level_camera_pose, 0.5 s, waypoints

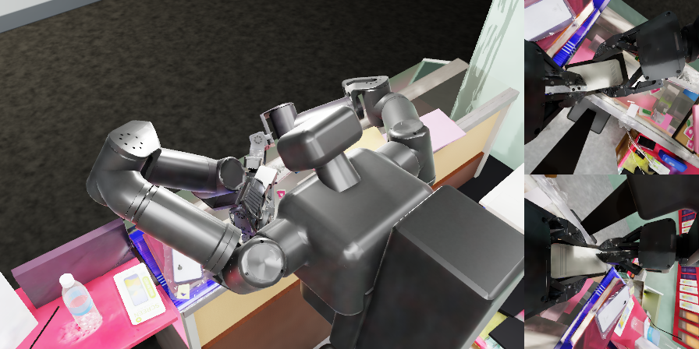R -35 1120 812, -12 64 -76, -99 0 15, 74. L -17 1110 754, 5 99 14, 93 0 -36, 14. Camera 1153, 0 74 67, 100 0 0
R491780453488564424401500515074 L496777439505599514593500464014

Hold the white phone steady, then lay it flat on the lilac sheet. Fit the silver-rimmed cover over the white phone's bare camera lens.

R491780453489564424401500515062 L496778439505599514593500464009
